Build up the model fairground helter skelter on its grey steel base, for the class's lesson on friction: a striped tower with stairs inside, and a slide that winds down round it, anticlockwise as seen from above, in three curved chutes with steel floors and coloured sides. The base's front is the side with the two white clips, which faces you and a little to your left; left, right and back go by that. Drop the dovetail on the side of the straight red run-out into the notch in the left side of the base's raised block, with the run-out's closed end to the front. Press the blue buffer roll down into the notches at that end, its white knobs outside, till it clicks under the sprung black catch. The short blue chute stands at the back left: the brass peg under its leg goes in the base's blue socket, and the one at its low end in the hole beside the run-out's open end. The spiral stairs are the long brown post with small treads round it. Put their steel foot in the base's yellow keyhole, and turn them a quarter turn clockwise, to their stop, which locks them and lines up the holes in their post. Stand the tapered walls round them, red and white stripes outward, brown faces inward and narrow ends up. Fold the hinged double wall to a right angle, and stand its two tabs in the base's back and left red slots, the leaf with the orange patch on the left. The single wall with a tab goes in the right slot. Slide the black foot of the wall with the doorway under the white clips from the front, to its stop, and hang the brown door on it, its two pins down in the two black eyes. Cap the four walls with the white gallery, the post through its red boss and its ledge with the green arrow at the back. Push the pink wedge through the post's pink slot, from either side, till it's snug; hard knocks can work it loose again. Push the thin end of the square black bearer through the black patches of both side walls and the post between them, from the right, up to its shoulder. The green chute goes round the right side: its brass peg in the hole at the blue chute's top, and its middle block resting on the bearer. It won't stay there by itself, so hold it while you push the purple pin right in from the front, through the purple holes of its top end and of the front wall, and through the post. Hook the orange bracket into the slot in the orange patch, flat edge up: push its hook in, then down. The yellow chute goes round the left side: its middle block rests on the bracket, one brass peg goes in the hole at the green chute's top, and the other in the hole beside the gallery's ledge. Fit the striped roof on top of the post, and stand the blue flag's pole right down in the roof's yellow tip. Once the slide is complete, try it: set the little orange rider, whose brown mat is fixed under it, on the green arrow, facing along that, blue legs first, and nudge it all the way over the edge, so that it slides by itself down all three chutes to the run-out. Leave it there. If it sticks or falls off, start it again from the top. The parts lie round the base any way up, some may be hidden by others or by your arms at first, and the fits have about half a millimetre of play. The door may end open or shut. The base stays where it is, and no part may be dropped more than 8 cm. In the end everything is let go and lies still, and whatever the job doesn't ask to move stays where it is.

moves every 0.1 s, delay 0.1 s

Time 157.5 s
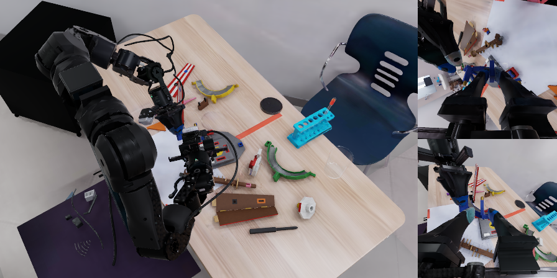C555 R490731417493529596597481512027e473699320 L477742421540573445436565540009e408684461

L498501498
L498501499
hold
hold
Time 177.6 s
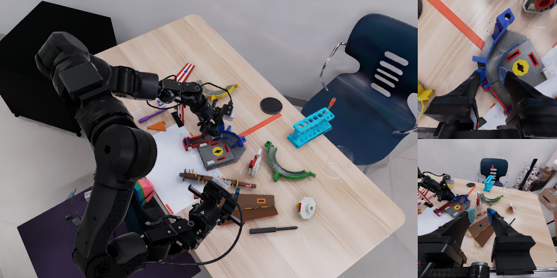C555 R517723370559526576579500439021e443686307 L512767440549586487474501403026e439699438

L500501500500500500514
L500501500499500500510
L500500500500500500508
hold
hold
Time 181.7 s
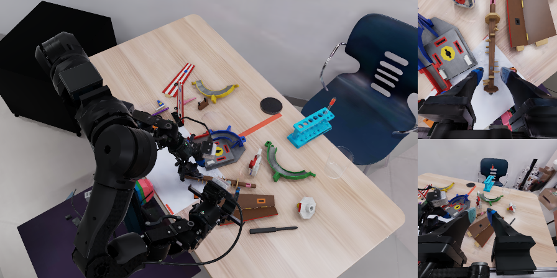C555 R517723370559526576579500439021e443686307 L496761400549587490484498401035e421709424

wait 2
L506506498
L511512497500500499500
L511514497
L510514497
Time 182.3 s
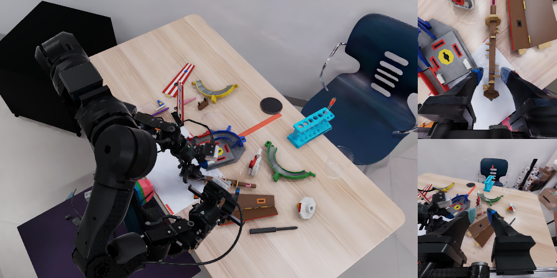C555 R517723370559526576579500439021e443686307 L499764399550586490484498401035e423709423

L508512498
L507509498
L506506499e510497503
L504505499e509497505
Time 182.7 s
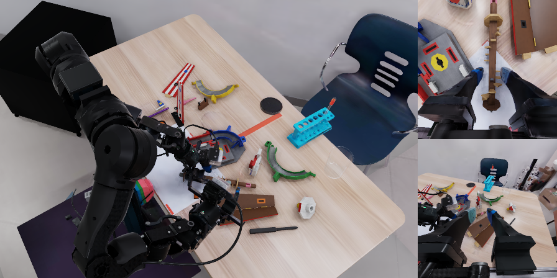C555 R517723370559526576579500439021e443686307 L502768398550586489484497401035e427708421

L503504503
L502505505502499500500
L501503502501499500466
L500501500501500500466
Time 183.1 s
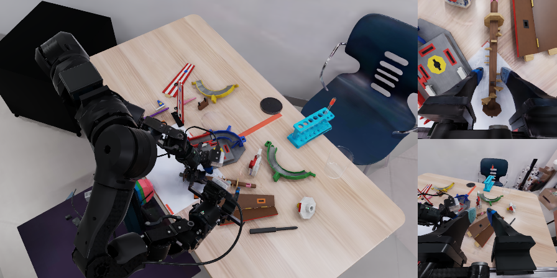C555 R517723370559526576579500439021e443686307 L503770398550586490484498401029e429708422

L500500500501500500479
L499501501501500500487
L500500501500500500487
L500501501500500500487
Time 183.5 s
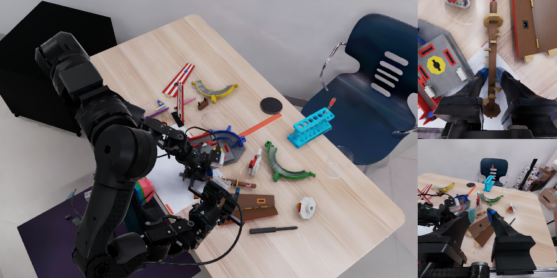C555 R517723370559526576579500439021e443686307 L503770398550586490484498401015e429708422

L500498501
L499495501
L499492501
L499490501e501498510
L499487502e501498512
L500483503
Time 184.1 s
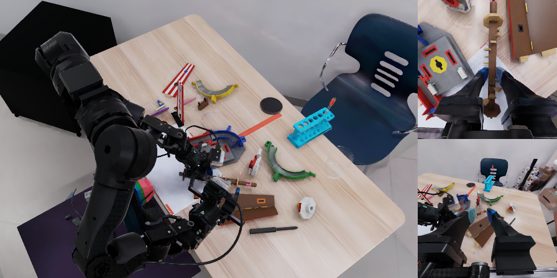C555 R517723370559526576579500439021e443686307 L503767397550586490484498401015e429708424

L502479504
L501478502
L501486502
L501494502
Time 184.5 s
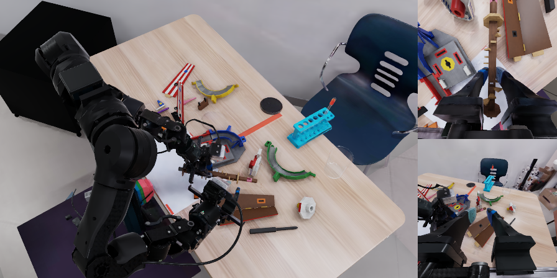C555 R517723370559526576579500439021e443686307 L503760397550586490484498401015e429707427

L499500503
L499500502
hold
hold
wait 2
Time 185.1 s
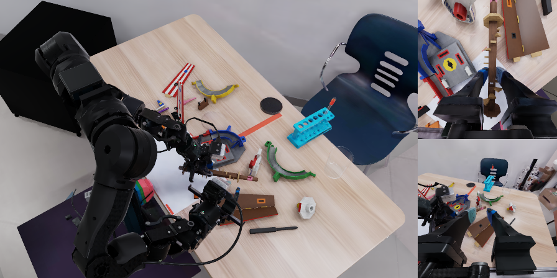C555 R517723370559526576579500439021e443686307 L503759398550586490484498401015e428707427

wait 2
L496494499500500496490
L491488498499501492490
L482484501498502487490
L474483506498503485490
R497497506500497503500 L469486516499503485490
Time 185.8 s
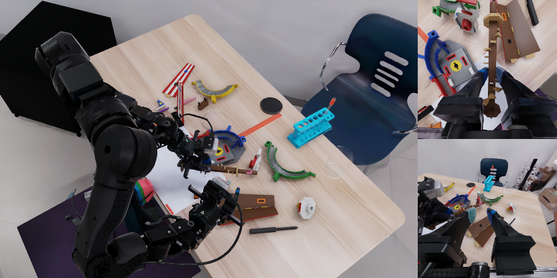C555 R517723370559526576579500439021e444685307 L501752399563577488482500402015e421707431

R494495512500495507500 L469488522499503485490
R495495511500495505500 L477497517499502492490
R492492516500493507507 L479497520500502492490
R488490522499490511507 L481490523499503487490
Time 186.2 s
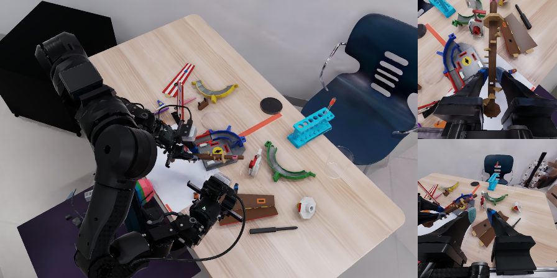C555 R516723373553531579582507443023e446685306 L493746405576563485478503402015e406704439

R490489519500492507505 L483494521500501492490
R490488521500491508500e520495493 L481496523500501492490
R487489525499489513500e528495492 L482487523498502486490
R491489520500491507500 L484494521500501492490
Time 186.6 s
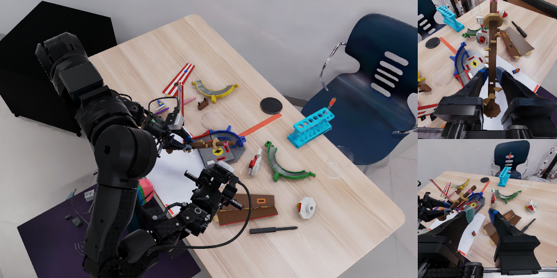C555 R512720379541538583585517450029e450683304 L489742411584551482476505403015e399699444

R490490519500492507500 L483495520501501492490
R487490524499490512500 L485484520499501485490
R485484531500486513500 L483485523500500487490
R485484530500486513500 L483489519500500491490
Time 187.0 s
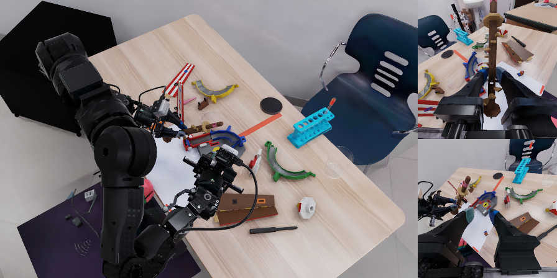C555 R507716389520544588587533464029e461683303 L484734421593531480476510404015e391692448

R485485529499487513500 L487490512500500492490
R485485530499487513500 L489491510500499494490
R485485530500487513500 L491493507500499496490
R488486527500488513500 L493495507500499497490
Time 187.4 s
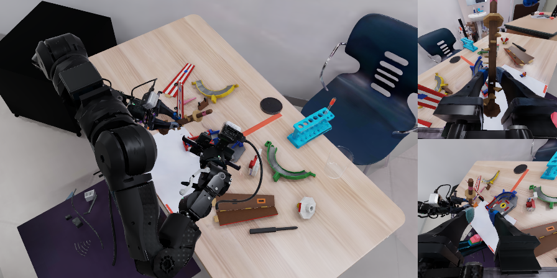C555 R500710401494546589584551480029e475686308 L479730425596521480477513404015e388688450

R494491517500493508500 L496497504
R495492515500494506500e504521524 L498499502
R493495515499494507500e501523527
R496492514502496506500
